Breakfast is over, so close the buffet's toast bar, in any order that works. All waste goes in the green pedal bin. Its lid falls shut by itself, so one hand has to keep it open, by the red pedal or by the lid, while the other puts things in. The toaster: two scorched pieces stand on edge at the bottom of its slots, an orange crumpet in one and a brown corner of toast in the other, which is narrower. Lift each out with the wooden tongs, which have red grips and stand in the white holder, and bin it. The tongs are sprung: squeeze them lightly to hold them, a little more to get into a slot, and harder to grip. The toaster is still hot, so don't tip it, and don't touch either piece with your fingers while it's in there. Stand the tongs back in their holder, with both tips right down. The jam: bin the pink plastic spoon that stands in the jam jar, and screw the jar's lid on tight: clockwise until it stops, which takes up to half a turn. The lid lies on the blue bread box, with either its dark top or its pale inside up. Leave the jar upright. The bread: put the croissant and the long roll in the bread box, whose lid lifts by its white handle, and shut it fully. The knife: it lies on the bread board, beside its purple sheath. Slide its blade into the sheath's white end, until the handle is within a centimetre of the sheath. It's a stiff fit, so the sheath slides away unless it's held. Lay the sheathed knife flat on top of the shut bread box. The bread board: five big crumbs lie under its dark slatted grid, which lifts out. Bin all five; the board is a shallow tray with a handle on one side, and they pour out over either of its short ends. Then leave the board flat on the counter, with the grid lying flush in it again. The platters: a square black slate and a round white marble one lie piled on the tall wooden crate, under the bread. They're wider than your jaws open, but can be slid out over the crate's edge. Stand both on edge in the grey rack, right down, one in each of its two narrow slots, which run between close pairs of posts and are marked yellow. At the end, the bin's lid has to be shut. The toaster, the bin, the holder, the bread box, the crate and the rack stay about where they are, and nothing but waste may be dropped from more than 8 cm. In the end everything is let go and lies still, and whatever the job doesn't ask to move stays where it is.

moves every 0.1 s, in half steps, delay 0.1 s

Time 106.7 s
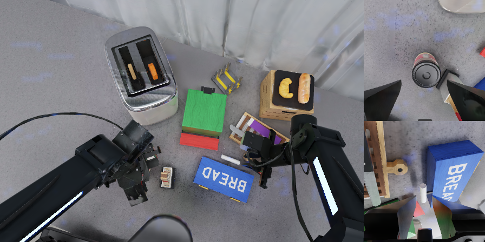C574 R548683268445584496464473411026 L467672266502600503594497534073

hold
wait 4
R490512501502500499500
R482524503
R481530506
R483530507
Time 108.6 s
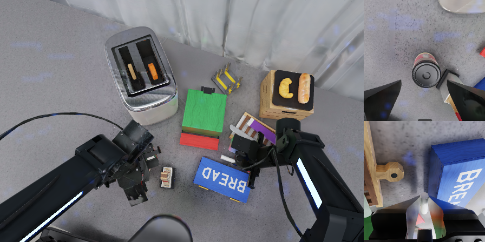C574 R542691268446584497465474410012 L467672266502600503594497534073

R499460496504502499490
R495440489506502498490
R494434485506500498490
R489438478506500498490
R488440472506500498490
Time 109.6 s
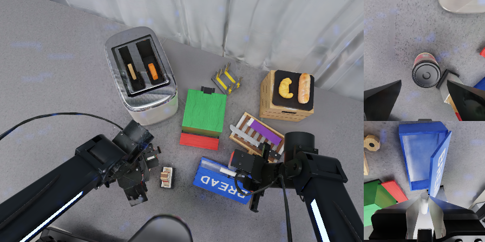C574 R537669256448585504465483408012 L467672266502600503594497534073

R479476450507502496490
R478486448509502495490
R478492448509502495490
R479500450509500495490
R479506450509500495490
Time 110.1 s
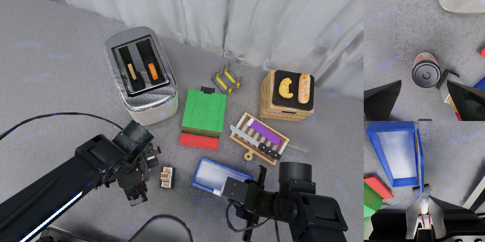C574 R532665242450586508464488407012 L467672266502600503594497534073

R481514456511502495490
R483516465512502497490
R489512478510502497490
R494510485507502496490
R495510489507502496490
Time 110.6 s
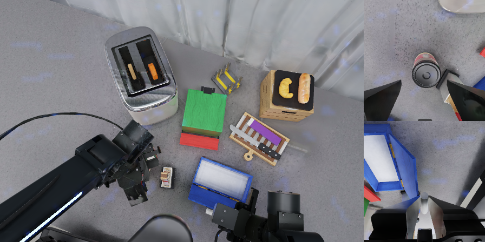C574 R527669231451586512464492407012 L467672266502600503594497534073

R495510491508500498490
R499506496506500498490
R498504499506502498490
R498506499505502496490
R497506497506502498490
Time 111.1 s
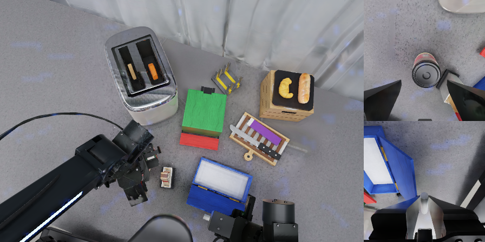C574 R526672227452587513464494407012 L467672266502600503594497534073

R499506498508500498490
R500504500507500496490
R501500504506500498514
R502498508504502499514
R502496508504502499512
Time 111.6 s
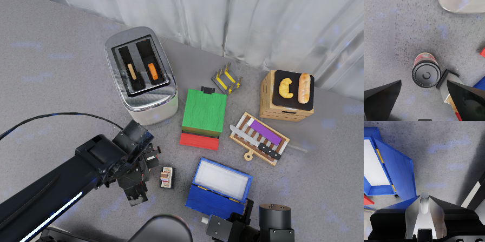C574 R525673225452587514464495407019 L467672266502600503594497534073

R502496508
R502496508
R502496508
R502496508
R502498506
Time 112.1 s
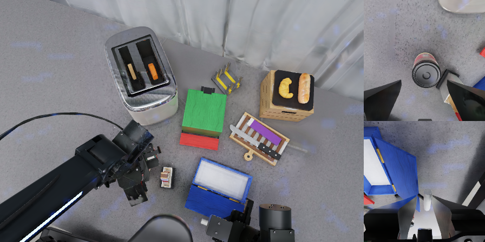C574 R525673225452587515464496407026 L467672266502600503594497534073

R501498504
R501500504
R503500503
R503500503
R503500503
R503500503
R503500503
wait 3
R512482498
R522462496
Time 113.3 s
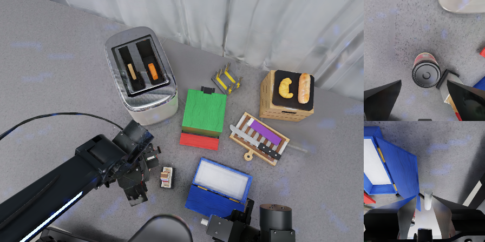C574 R525672226452586516463496407026 L467672266502600503594497534073

R535448498500506500500
R540446503497510503500
R541456519494520508500
R539468534495526510500
R528480531495522510500
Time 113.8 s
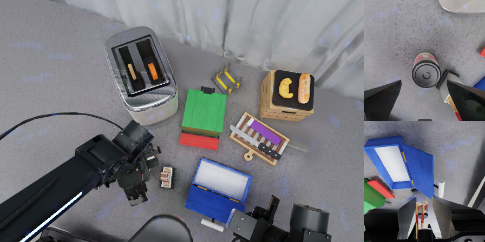C574 R536662231455587523453498412026 L467672266502600503594497534073

R526484538497522511519
R531486547495526512519
R532486553497526511510
R534486559499526511500
R533488561499526511500
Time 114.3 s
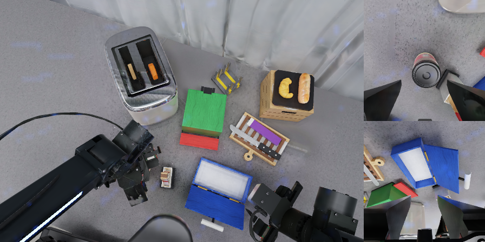C574 R546659242457585530436494423044 L467672266502600503594497534073

R535490563499526511500
R518494539498516509500
R518494539498516509500
R526492551497520511500
R535492563499524511500
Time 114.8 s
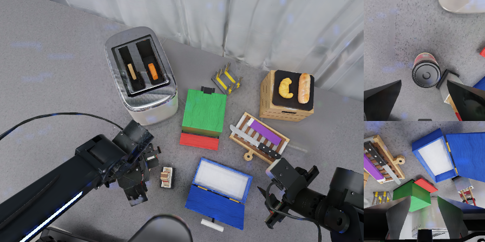C574 R554657254459584537424492435044 L467672266502600503594497534073

R518494539498516509500
R518496539498514509500
R526496551498518509500
R533494563498522509500
R518496540498516507500
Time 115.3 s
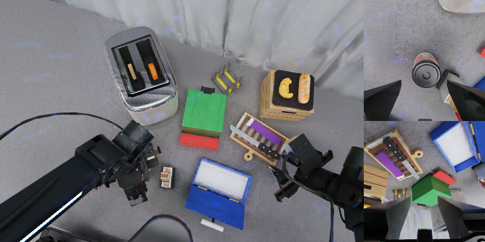C574 R562656267462582543416489447044 L467672266502600503594497534073

R520498540498516507500
R529498550496520507500
R540498563496524507500
R524502539498516507500
R522502539498516507500
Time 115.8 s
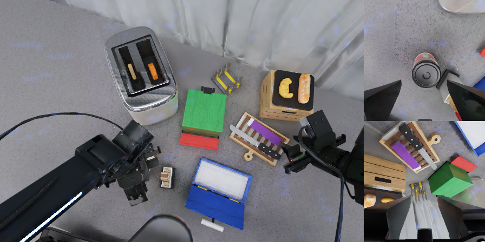C574 R570654279466581548409486460044 L467672266502600503594497534073

R530500552496520507500
R538500564496524507500
R523504537495516506500
R523506535495518506500
R529504550496522507500
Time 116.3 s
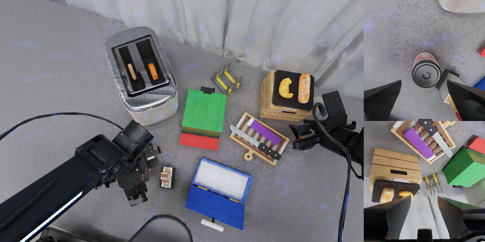C574 R577653290471580552405483473044 L467672266502600503594497534073

R540506563496526507500
R524508539496518507500
R523510537496520507500
R529510550496524507500
R534514559496526507500
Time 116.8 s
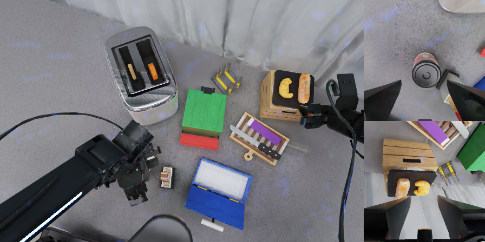C574 R585653302477579556403479489044 L467672266502600503594497534073

R518516532495518506500
R510518526495516506500
R512516532497516505500
R512520534495516506500
R510520526495514506500
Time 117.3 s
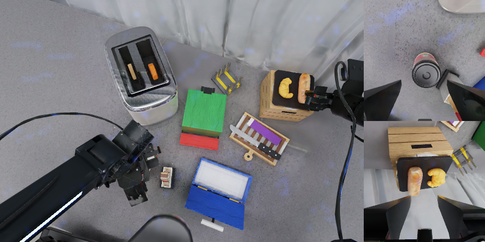C574 R590654311483579559403476504044 L467672266502600503594497534073

R506518521497512505500
R502516514497508503500
R502514514497508503500
R502516514497508503500
R502520512497508503500
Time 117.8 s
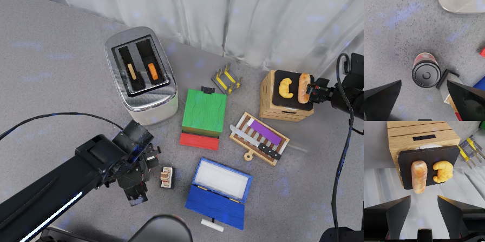C574 R593655315486579560404474512044 L467672266502600503594497534073

R502520512497508503500
R502518514499506502500
R501514510
R497512505
R497510503
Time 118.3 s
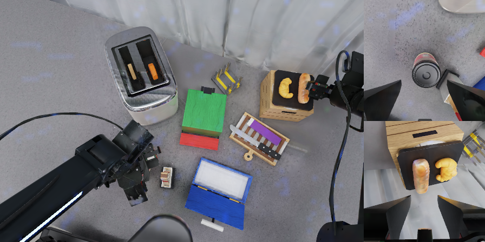C574 R594657317488579560405473516044 L467672266502600503594497534073

R497510503
R497510503
R497510503
R497510503
R499506502
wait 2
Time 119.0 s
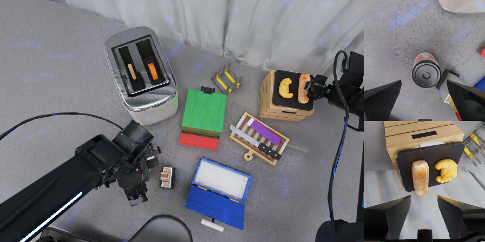C574 R593658318488579560405473516044 L467672266502600503594497534073

hold
hold
R499518504
R497532509
R497528509
R497524509
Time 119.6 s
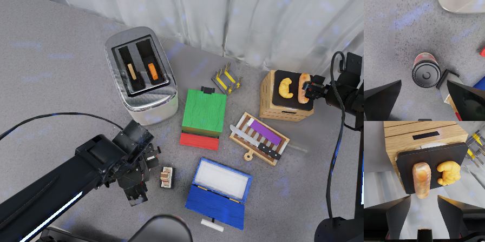C574 R593661319488579559405473516044 L467672266502600503594497534073

R498520509
R498520509
R497514505
R497514505
R499514504
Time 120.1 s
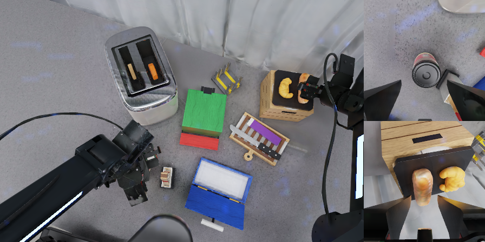C574 R593665320488579560405473516044 L467672266502600503594497534073

R498518507
R498516507
R497510505
hold
hold
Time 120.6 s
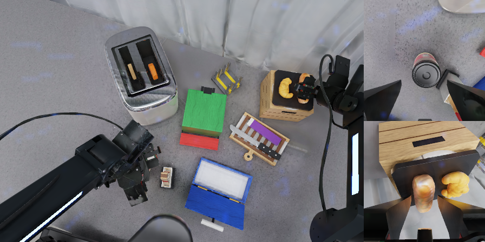C574 R592668321487580559405473516044 L467672266502600503594497534073

R500500500500500500460
R500500500500500500460
R500500500500500500470
R500500500500500500471
R500500500500500500471
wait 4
R500478500
R500456500
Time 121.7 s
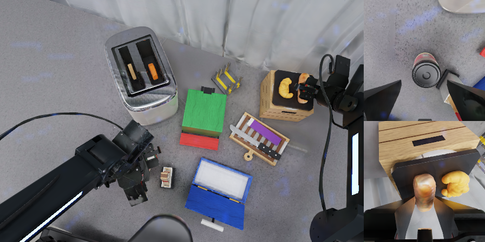C574 R593668321488580559405473516030 L467672266502600503594497534073

R485430486498488501490
R471420471496476499490
R451434456496466501490
R443448448498462501490
R452468458498470501490
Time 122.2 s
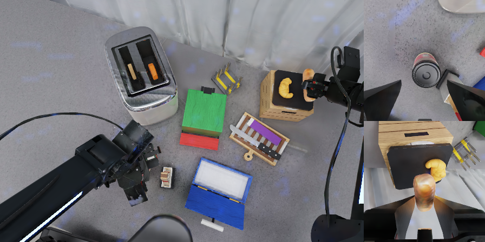C574 R588654317481581556404474505030 L467672266502600503594497534073

R450484459498472501490
R443492450498470501490
R445490454501470502490
R443490456504470501490
R441498451502470501490
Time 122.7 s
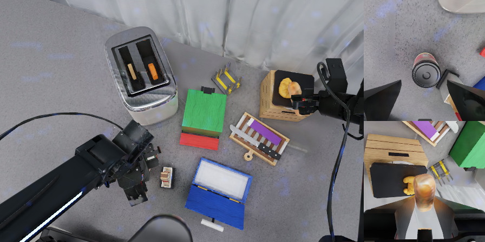C574 R576652306469582548405473485030 L467672266502600503594497534073

R440502451502470499490
R438504452504470499490
R438506452504470501490
R440506453502470501490
R441510451502472501490
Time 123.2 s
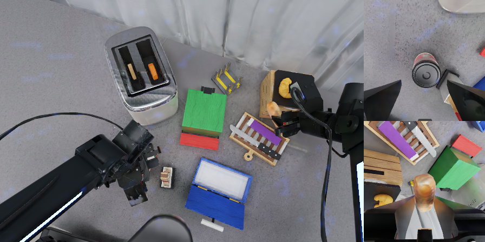C574 R563656294460583539410473465030 L467672266502600503594497534073

R441512449502472501490
R440512451502470501490
R442514453502470501490
R440516451501470502490
R441516451501470502490
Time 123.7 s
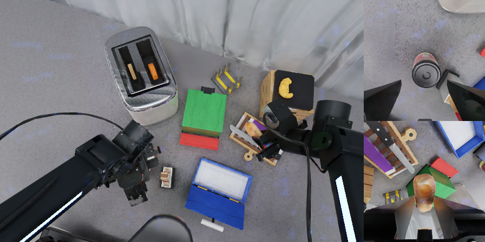C574 R550661282454584528419473448030 L467672266502600503594497534073

R441518451501470502490
R443520450501470502490
R446520453501470502490
R448526453500470500490
R450530452502470499490
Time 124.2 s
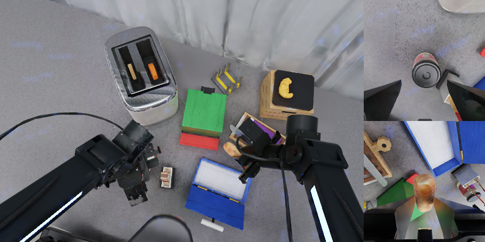C574 R538668270450585515433472431030 L467672266502600503594497534073

R456530457500472500490
R465528467500474500490
R471528473500478500490
R477528473500480500490
R481520477500484500490
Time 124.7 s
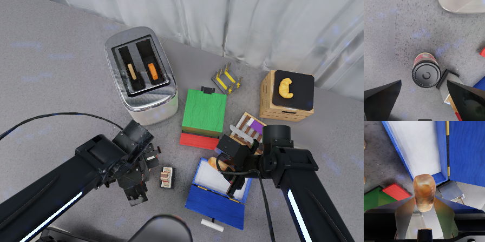C574 R529676262449586504447473420030 L467672266502600503594497534073

R484516482499486502490
R488508487499492502490
R490506486499494502490
R490506486499492502490
R490508486499492502490
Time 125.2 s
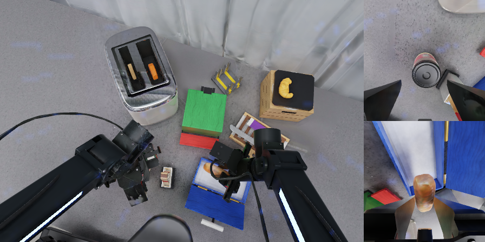C574 R527680260449586500453473416030 L467672266502600503594497534073

R490510486498492501490
R490508486498492501490
R492506488499494502490
R495502489
R496498493
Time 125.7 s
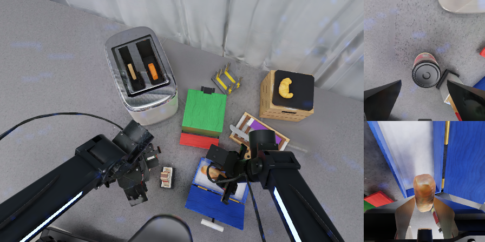C574 R526683258450586498457473414030 L467672266502600503594497534073

R496496493
R496496493
R496496493
R496496493
R496496493
R496496495
R497496497
R498496499
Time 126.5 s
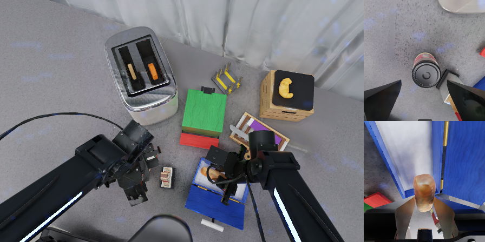C574 R525683258449586497457472414030 L467672266502600503594497534073

R498496499
R498496499
R498496499
R498496499
hold
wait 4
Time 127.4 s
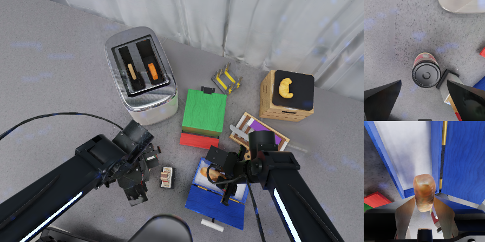C574 R525683257449586497458472414030 L467672266502600503594497534073

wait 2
R496510499501504496490
R491518497500508494490
R491528498500510492490
R497532503502510491490
R501524504500508494490
R502524506501504496490
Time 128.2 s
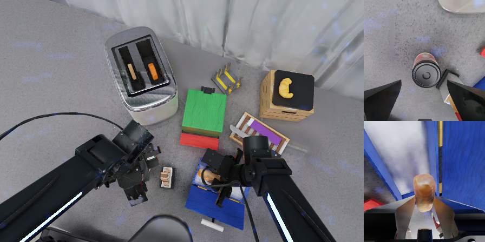C574 R523687256451587499453473416030 L467672266502600503594497534073

R503524503
R502524501
R503520503
R501520502
R501520502
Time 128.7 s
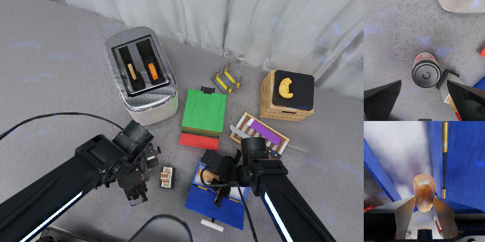C574 R523690256451587500452473417030 L467672266502600503594497534073

R501522502
R501518504
R501512502
R501506502
R501506502499502498514
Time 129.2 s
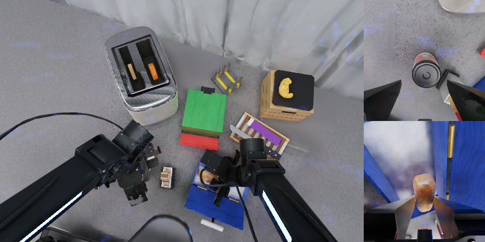C574 R523693256451587500452473417030 L467672266502600503594497534073

R501506502499502498507
R501506502499500498505
R501506502
R500506500
R500504500
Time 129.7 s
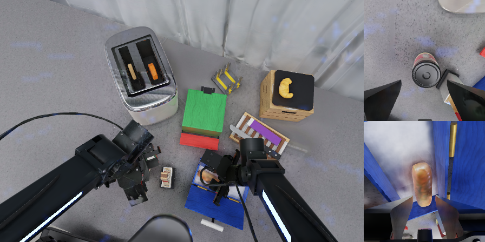C574 R523693257452587500452473417037 L467672266502600503594497534073

R502504499
R502504499
R502504499
R502504499
R502504499
R502504499
R502504501
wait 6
R500478500
R500456500
R504432505502504499500
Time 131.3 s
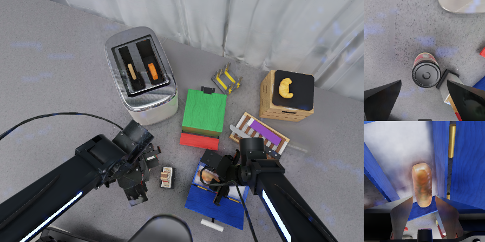C574 R524692257452588500451473417037 L467672266502600503594497534073

R507422508500508500500
R524420524500522500500
R541422540502536501500
R548438548502538501509
R546452551502534501509
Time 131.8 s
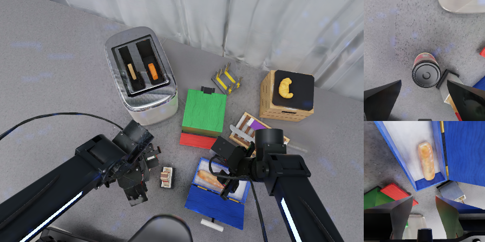C574 R529674263453588510440476424039 L467672266502600503594497534073

R543462546501530502505
R545468547502528501500
R548474548502528501500
R551474552502528501500
R533484534500518500500
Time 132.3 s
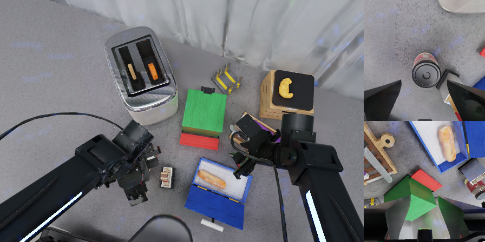C574 R540666275456587523424477439045 L467672266502600503594497534073

R533486534500518500500
R542484542500522500500
R556478554504528499500
R536486535502520499500
R533488534501518502500
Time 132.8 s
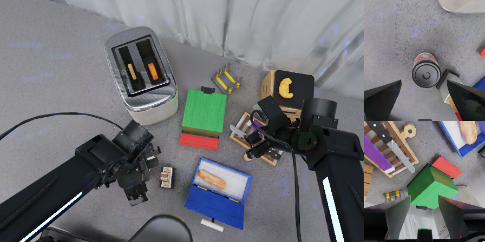C574 R549662285461587531415479452045 L467672266502600503594497534073

R543486546502522501500
R556480554504526501500
R535488533502518499500
R535490533500518500500
R543488546502522501500
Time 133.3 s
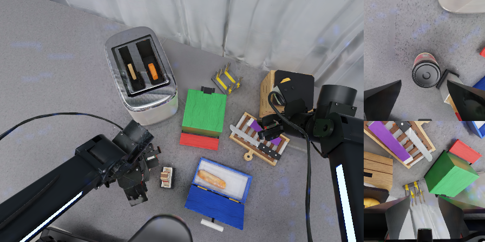C574 R558658295466586538409479465045 L467672266502600503594497534073

R556484556504528501500
R539490534502520499500
R536494535502520499500
R543496548502524501500
R551496552502528501500
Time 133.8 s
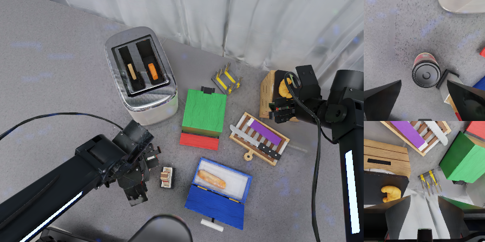C574 R567656305472585545404479480045 L467672266502600503594497534073

R534498530500520500500
R524502526502518499500
R523506529502518499500
R526508532504518499500
R523506529504516499500
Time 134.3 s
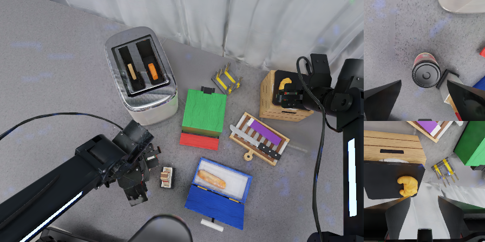C574 R574656313479584550402479494045 L467672266502600503594497534073

R520502525504514499500
R516502518504510499500
R513504515502510499500
R513506517502510499500
R516506518504510499500
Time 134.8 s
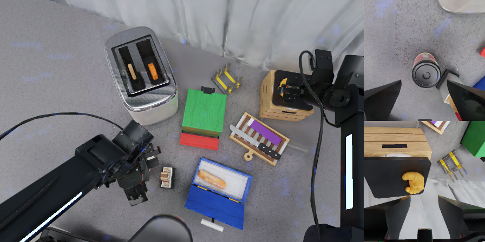C574 R576657316483584552402479502045 L467672266502600503594497534073

R514506519504510499500
R513504517503508497500
R509502510501506498500
R506500507
R504500505
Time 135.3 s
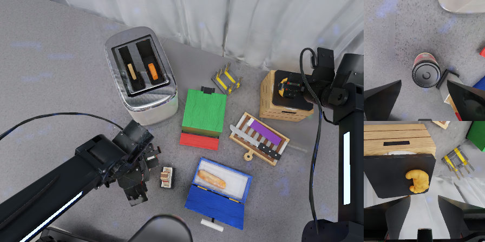C574 R578658318486583553402479507045 L467672266502600503594497534073

R504500505
R504502505
R504502505
R503502503
R503502503
R503502503
R504500505
R504500505
R504500505
R504500505
R504500505
R503516512
R503528516504500499500
R502526512
R502520512
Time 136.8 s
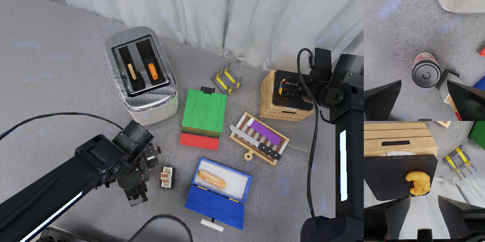C574 R578662320486583554402479507045 L467672266502600503594497534073

R502518512
R499522511
R498516509
R500512508
R500514508
